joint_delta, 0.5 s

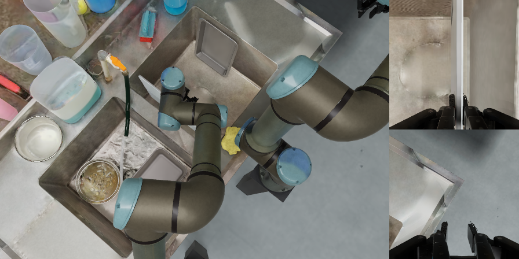R joints -2 -84 87 -94 -90 -211, 117 -790 576, 0 0 -100, -86 -50 0, 31. L joints 34 -52 94 -132 -90 -56, 472 -219 259, 0 0 -100, 0 100 0, 10. Camera 171 46 1575, 14 -17 -98, -78 -63 0

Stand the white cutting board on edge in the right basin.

R500500500500500500501 L501505503493501501490
